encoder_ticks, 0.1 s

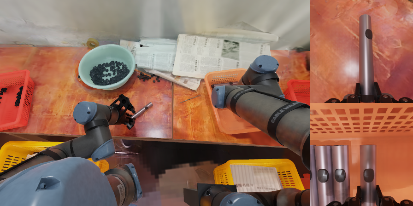R joints -86 -101 -127 -42 87 86, 449 -370 25, 0 -6 -100, -99 -13 1, 23. L joints -66 -84 -157 -19 65 69, 358 139 19, 30 -33 -89, -74 -68 0, 22. Camera 74 -2 750, 46 4 -89, 5 -100 -2
1069,904,599,1567,3039,3023,23,1300,1087,259,1828,2790,2834,22

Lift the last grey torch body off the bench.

1066,908,593,1574,3044,3019,36,1302,1088,259,1827,2789,2836,0
